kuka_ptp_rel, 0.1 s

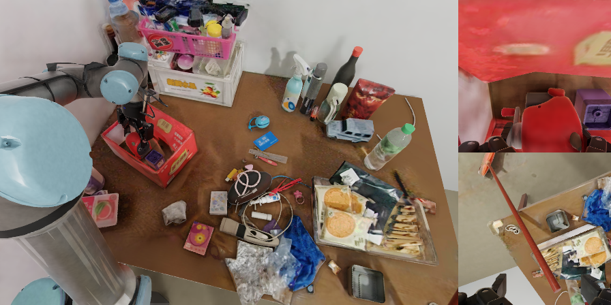R joints 44 -126 110 -94 -71 -41, 372 -372 434, 47 -1 -88, 3 100 1, 87. L joints -52 -110 -102 -76 103 -145, 434 548 92, -38 0 -92, 1 -100 0, 74. Camera 231 5 809, 42 30 -86, 58 -81 0

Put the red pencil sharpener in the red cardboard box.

R: GRIP(87.6)
L: PTP_REL {A1 0.00, A2 -0.06, A3 -0.06, A4 0.13, A5 0.00, A6 0.00}
L: GRIP(34.5)
